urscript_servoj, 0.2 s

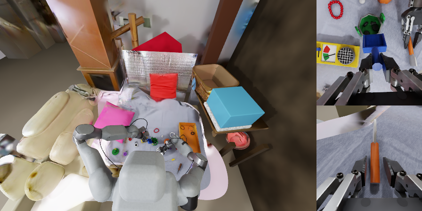R joints -20 62 -41 55 19 27 -75, 348 -10 13, -41 71 -57, 85 52 3, 30. L joints -39 -49 97 -105 -91 37 0, 455 77 163, 16 -29 -94, -87 -49 1, 15. Camera -60 -49 1330, 65 2 -76, 5 -100 2
servoj([-0.3572, 1.0796, -0.7111, 0.9556, 0.3347, 0.4717, -1.3151]) # right
rq_move(178) # right
servoj([-0.6721, -0.8634, 1.6928, -1.8283, -1.5842, 0.6427, -0.0050]) # left
rq_move(217) # left

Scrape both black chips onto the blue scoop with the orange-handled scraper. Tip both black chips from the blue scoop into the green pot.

rq_move(175) # right
servoj([-0.6741, -0.8614, 1.6965, -1.8326, -1.5822, 0.6392, -0.0064]) # left
rq_move(255) # left
